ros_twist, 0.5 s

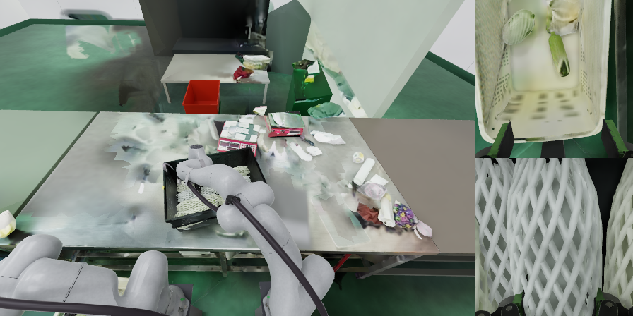R 548 186 55, -26 9 -96, 94 26 -23, 58. L 40 749 -166, 2 15 -99, 99 -11 0, 88. Camera -89 -26 1099, 67 -3 -74, -3 -100 2

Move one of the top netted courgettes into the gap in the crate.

right_twist: {linear: {x: -0.003, y: 0.000, z: -0.027}, angular: {x: 0.00, y: -0.01, z: 0.00}}
right_gripper: {position: 0.076}
left_twist: {linear: {x: 0.000, y: 0.000, z: 0.001}, angular: {x: 0.00, y: 0.00, z: 0.00}}
left_gripper: {position: 0.088}
